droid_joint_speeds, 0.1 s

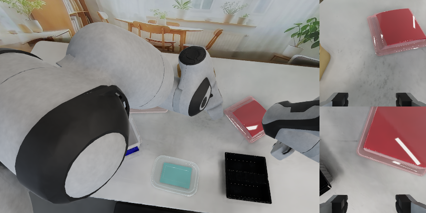R joints -20 16 0 -140 6 157 -38, 459 -387 89, 3 3 -100, 85 -53 1, 54. L joints -12 31 -20 -116 -10 163 90, 562 -119 119, 16 -33 -93, -89 -45 1, 53. Camera 137 2 768, 49 7 -87, 16 -99 1

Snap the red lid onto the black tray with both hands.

[-0.25, 0.27, 0.24, 0.47, 0.01, -0.31, -0.71, 0.30, -0.27, 0.05, 0.15, -0.01, 0.02, 0.12, -0.21, 0.30]
